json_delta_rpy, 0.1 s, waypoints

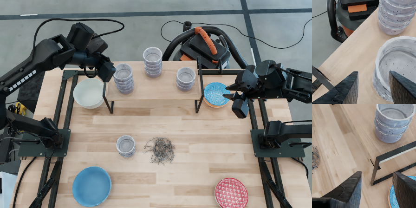R 105 -239 289, 32 66 -67, 90 -43 1, 27. L 228 196 308, 42 -49 -76, -76 -65 0, 27. Camera -298 4 1022, 44 2 -90, 0 -100 -2

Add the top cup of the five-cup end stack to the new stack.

{"right": {"position": {"x": 0.3, "y": 0.7, "z": -0.1}, "rotation": {"roll": 0.1, "pitch": 0.0, "yaw": 0.0}, "grip": 0.36}, "left": {"position": {"x": 11.8, "y": -24.5, "z": -36.0}, "rotation": {"roll": -0.1, "pitch": 0.0, "yaw": 0.0}, "grip": 0.35}}
